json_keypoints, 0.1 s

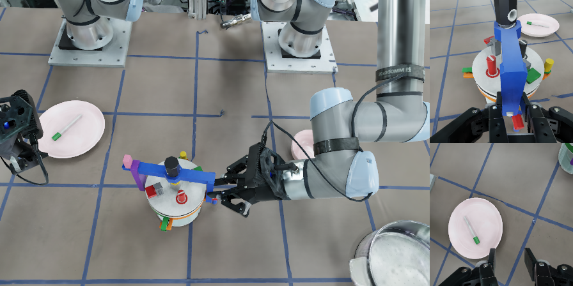R 547 -328 207, -35 11 -93, 87 41 -28, 42. L 618 51 152, -13 -79 -60, -99 17 -1, 27. Camera 876 14 801, -50 5 -86, 1 100 5
{"right": {"points": [589.7, -341.2, 318.9, 520.5, -340.7, 216.1, 574.4, -315.6, 198.6]}, "left": {"points": [633.4, 146.3, 223.3, 594.6, 55.4, 151.3, 640.5, 47.4, 151.8]}}

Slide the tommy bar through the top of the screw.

{"right": {"points": [556.9, -400.3, 245.9, 484.5, -397.8, 145.3, 530.1, -358.1, 132.5]}, "left": {"points": [633.2, 146.2, 223.3, 607.5, 53.0, 151.5, 627.5, 49.5, 151.8]}}
